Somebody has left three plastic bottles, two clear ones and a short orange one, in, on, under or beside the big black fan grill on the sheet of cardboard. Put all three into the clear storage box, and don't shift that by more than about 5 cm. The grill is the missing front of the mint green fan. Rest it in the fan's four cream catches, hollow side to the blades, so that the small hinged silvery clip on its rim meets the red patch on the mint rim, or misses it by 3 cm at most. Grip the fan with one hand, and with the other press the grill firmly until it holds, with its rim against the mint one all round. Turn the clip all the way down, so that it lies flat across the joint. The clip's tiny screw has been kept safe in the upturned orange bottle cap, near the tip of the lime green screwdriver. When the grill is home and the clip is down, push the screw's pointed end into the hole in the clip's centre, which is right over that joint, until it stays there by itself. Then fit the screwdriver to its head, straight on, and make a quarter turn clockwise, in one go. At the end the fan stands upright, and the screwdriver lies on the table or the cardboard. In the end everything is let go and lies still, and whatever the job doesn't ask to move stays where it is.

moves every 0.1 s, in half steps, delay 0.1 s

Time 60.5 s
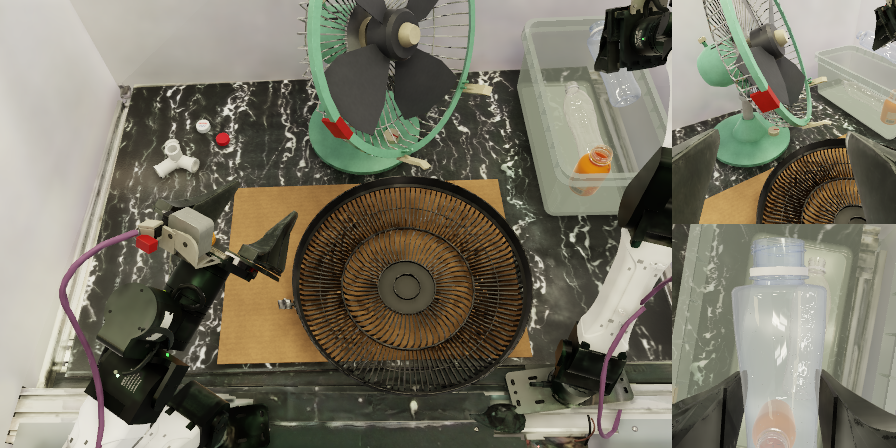C559 R612677435486566574598501518046 L467640342550472582585499447087

R499508494
R499504494
R501504496
R500504497
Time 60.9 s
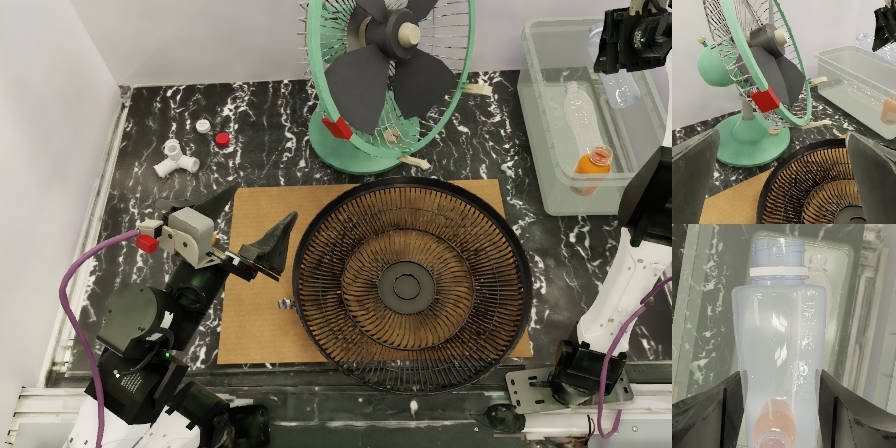C559 R612678435485567573598502518046 L467640342550472582585499447087

hold
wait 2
R495530506494506508490
R490560515486512517490
R488574518482512522490
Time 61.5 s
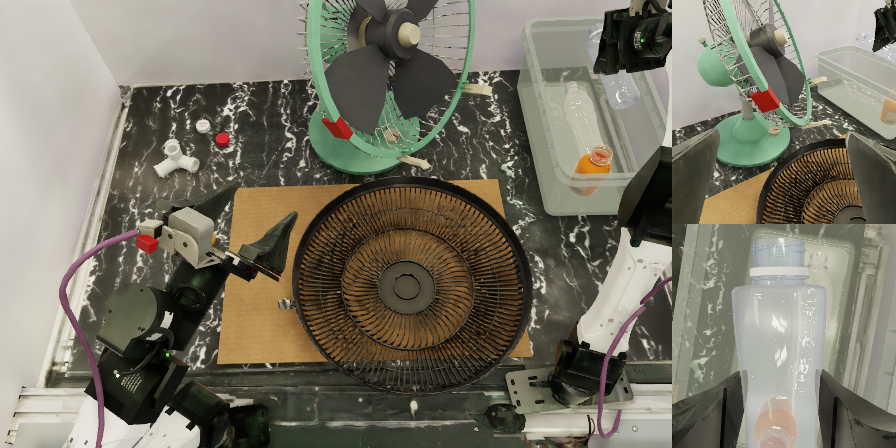C559 R612679435485568572599503517046 L467640342550472582585499447087

R485594521479516526490
R482596522479516526490
R478582521483516525490
R475582518485512519490
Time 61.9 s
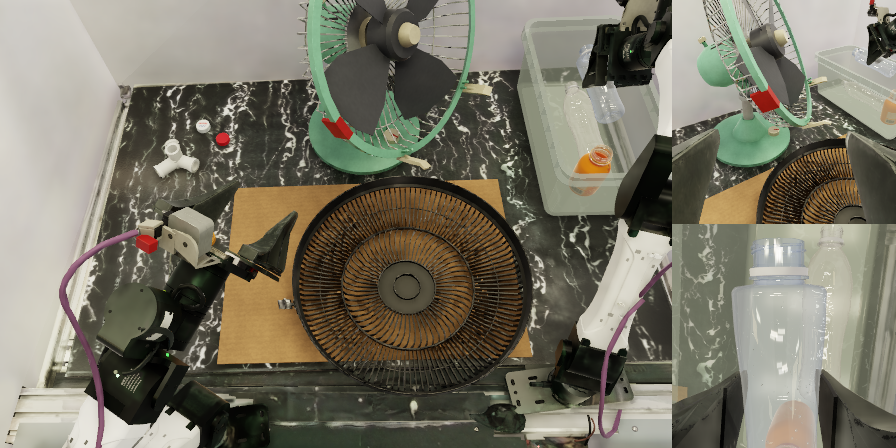C559 R612694437483574565598516508046 L467640342550472582585499447087

R472588519484508513490
R471596517484504510490
R475574515488502506490
R477580512491502505490
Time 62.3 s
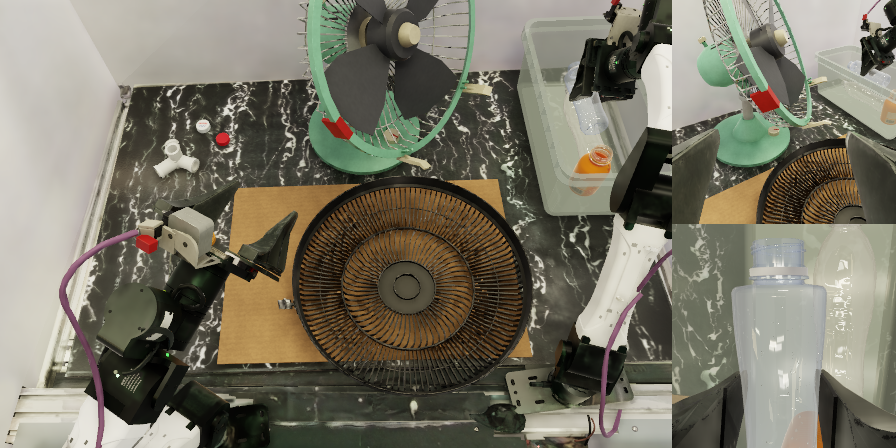C559 R609706439481579559598521504046 L467640342550472582585499447087

R480578512493502502490
R481578513
R483566515
R483560515
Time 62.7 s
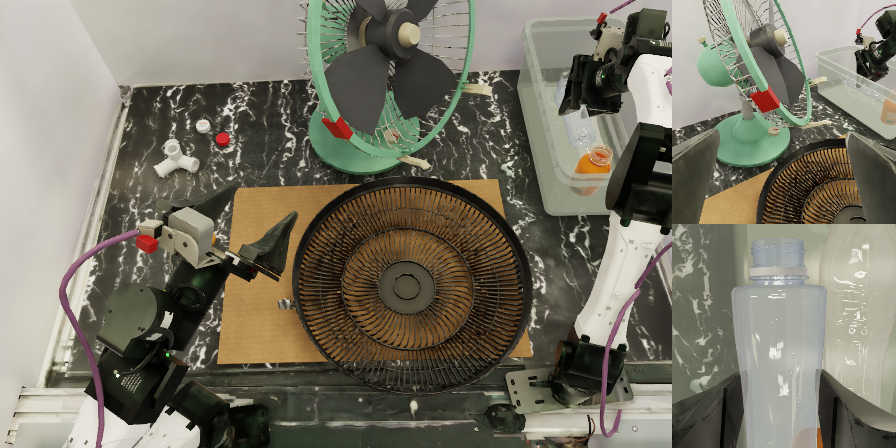C559 R608716439480581555597522502046 L467640342550472582585499447087

R485548516
R486544514
R484542513
R486540511
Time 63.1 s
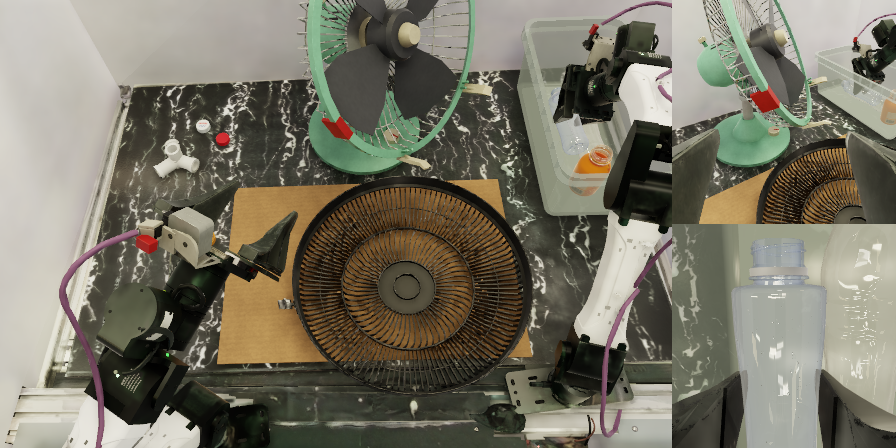C559 R607722440481581556598522502046 L467640342550472582585499447087

R484536510
R485532509
R485534506
R485534506
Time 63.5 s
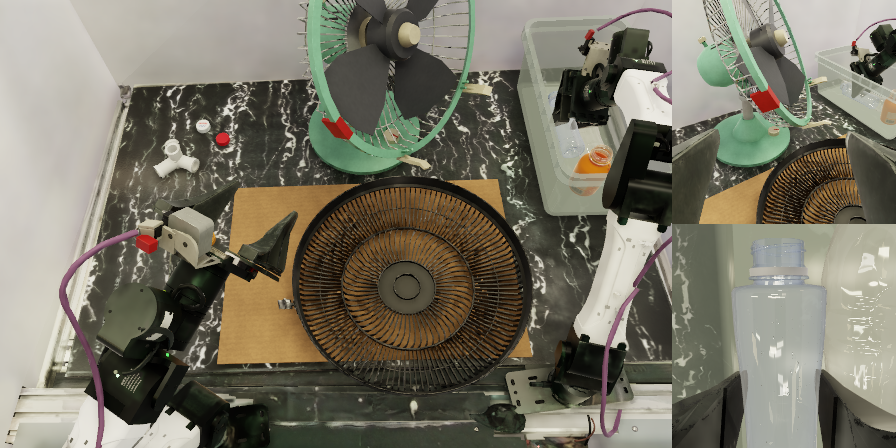C559 R607725440481580557598522502046 L467640342550472582585499447087

R485530506
R485526503
R485520503
R486516501
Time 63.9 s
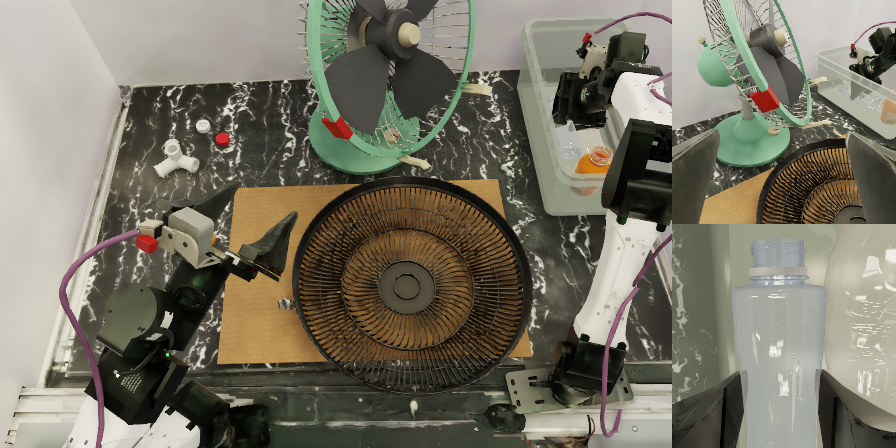C559 R607727441481580557598522502046 L467640342550472582585499447087

R486514501
R487516500
R487514500
R492510501
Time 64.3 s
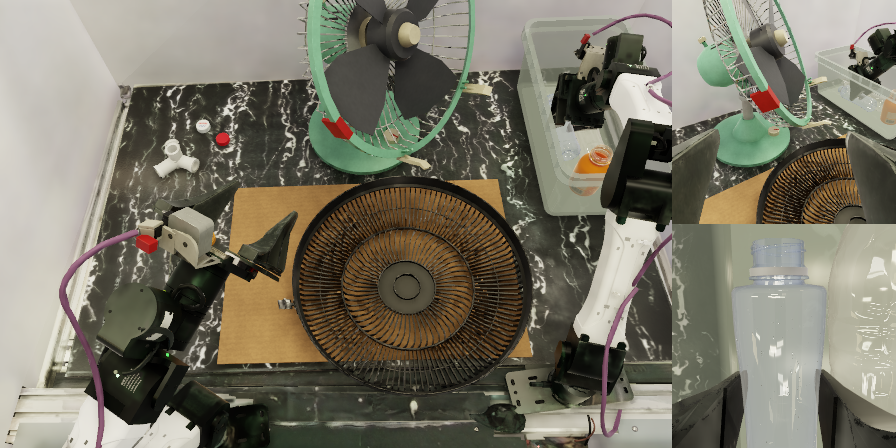C559 R605728441481580557598522502046 L467640342550472582585499447087

R497504500
hold
hold
hold
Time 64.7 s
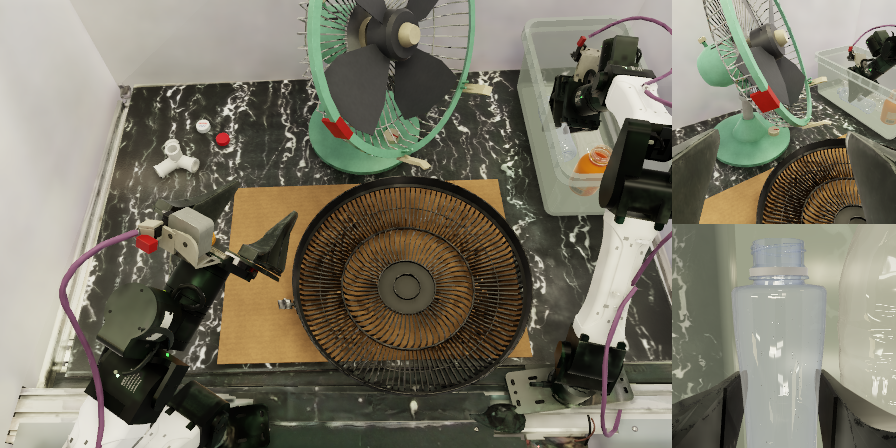C559 R605729441480580556597522502046 L467640342550472582585499447087

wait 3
R503498500498500499514 L492520509485492496460
R503498500498500499514 L485538519472486490460
R505468497500500500514 L478550524463480488460
R509438495 L479554526462480487460
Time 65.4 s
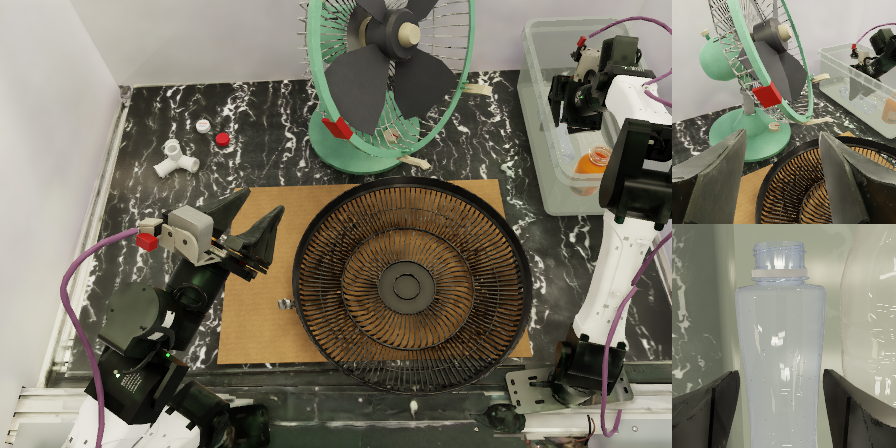C559 R605729441481580556598522502059 L466643344546477585587494451045

R513410493 L479550526462480487460
R511404499 L481534518470482489470
R515392497508498499500 L479528516473482489492
R516388487508498499500 L480528515474482487500
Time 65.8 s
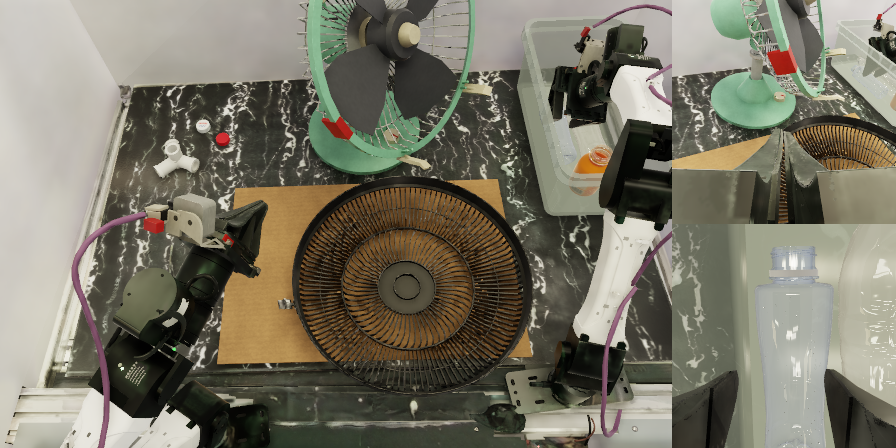C559 R605722441480581555597522502059 L464650347539490592590483460000

R520372485513498500500 L478530518470482486500
R518372491516498500500 L483526515476484488500
R516358490521494496500 L480526515474484487500
R513354487525492495500 L477528515474482487500
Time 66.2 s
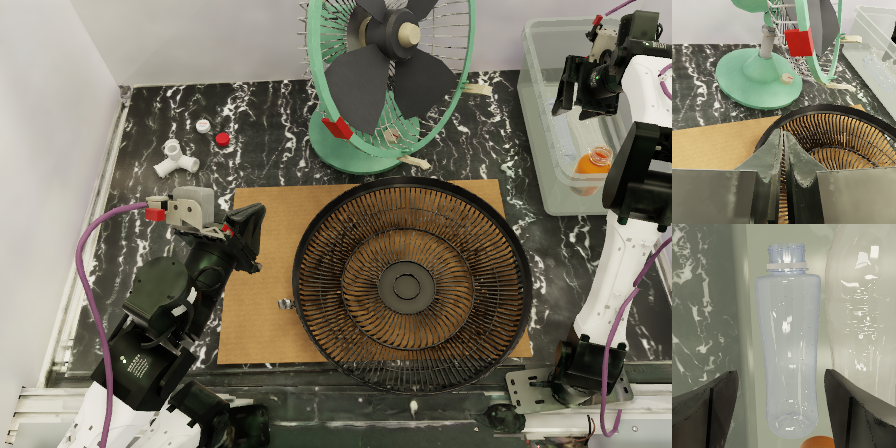C559 R608713440482580557598522500059 L462655349533499594591475468000

R511350483528488491500 L475530518470480486500
R510368485526490493500 L479522514476482488500
R514364483530486486500 L477528515473482489500
R514364480530482478500 L477532515472480487500
